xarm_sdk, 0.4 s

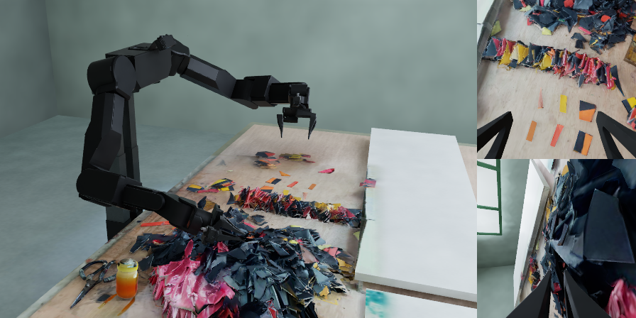R 525 -456 99, 86 31 -40, -29 -35 -89, 14. L 530 114 212, 11 -65 -75, -99 -17 1, 91. Camera 980 -1734 812, -32 88 -34, 94 34 0
right.set_servo_cartesian([525.3, -455.6, 98.9, -114.2, -12.0, -64.8])
right.set_gripper_position(116)
left.set_servo_cartesian([529.6, 114.4, 211.9, 179.3, -41.6, -79.7])
left.set_gripper_position(771)

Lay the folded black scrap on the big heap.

right.set_servo_cartesian([475.3, -476.7, 167.8, -114.0, -12.6, -64.9])
right.set_gripper_position(119)
left.set_servo_cartesian([529.6, 114.4, 211.9, 179.4, -41.6, -79.7])
left.set_gripper_position(780)
